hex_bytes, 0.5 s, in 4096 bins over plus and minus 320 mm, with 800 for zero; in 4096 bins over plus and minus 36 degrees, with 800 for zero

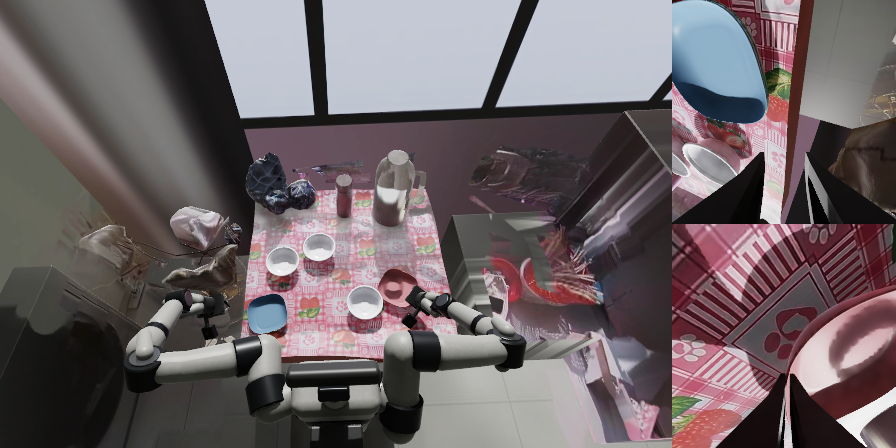R 263 1313 533, -19 90 39, -78 -38 50, 3. L -427 1225 475, 34 90 26, -93 37 -7, 27. Camera 1347, -2 83 56, 100 3 0

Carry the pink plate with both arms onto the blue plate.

77D84C6F47F97FB7FDFFF800800800800800800B03
